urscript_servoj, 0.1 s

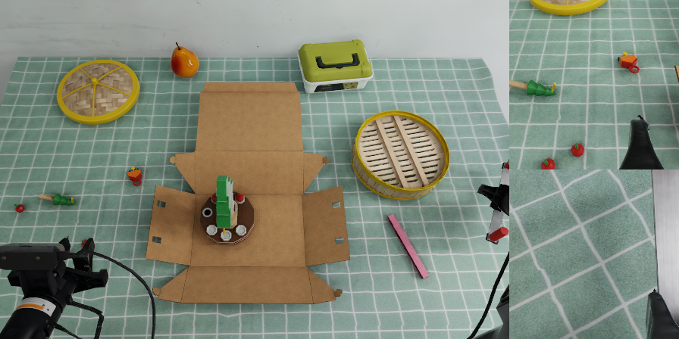R joints -41 103 -61 20 22 -30, 347 -555 60, 46 -23 -85, -46 -89 -1, 22. L joints 2 24 -25 -3 35 4, 201 297 204, 86 -1 -52, -1 -100 -1, 35. Camera 0 -3 851, 47 0 -88, 0 -100 0
servoj([-0.7110, 1.8031, -1.0671, 0.3562, 0.3874, -0.5194]) # right
rq_move(199) # right
servoj([0.0304, 0.4200, -0.4344, -0.0560, 0.6100, 0.0730]) # left
rq_move(166) # left

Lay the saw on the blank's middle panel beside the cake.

servoj([-0.7105, 1.7864, -1.0815, 0.3482, 0.3990, -0.5109]) # right
rq_move(255) # right
rq_move(163) # left
